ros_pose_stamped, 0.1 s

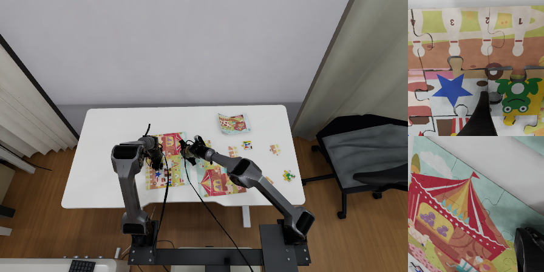R 395 163 16, 31 36 -88, -75 -47 -46, 0. L 348 293 16, 0 0 -100, 99 12 0, 58. Camera -142 33 1144, 50 2 -87, -1 -100 -2
right_pose: {position: {x: 0.3950, y: 0.1635, z: 0.0162}, orientation: {x: -0.855, y: 0.455, z: -0.055, w: 0.242}}
right_gripper: {position: 0.0000}
left_pose: {position: {x: 0.3476, y: 0.2926, z: 0.0161}, orientation: {x: -0.664, y: -0.748, z: 0.003, w: 0.000}}
left_gripper: {position: 0.0579}

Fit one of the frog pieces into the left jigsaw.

right_pose: {position: {x: 0.3920, y: 0.1617, z: 0.0044}, orientation: {x: -0.855, y: 0.455, z: -0.055, w: 0.241}}
left_pose: {position: {x: 0.3537, y: 0.2973, z: 0.0272}, orientation: {x: -0.664, y: -0.748, z: 0.003, w: 0.000}}
left_gripper: {position: 0.0558}
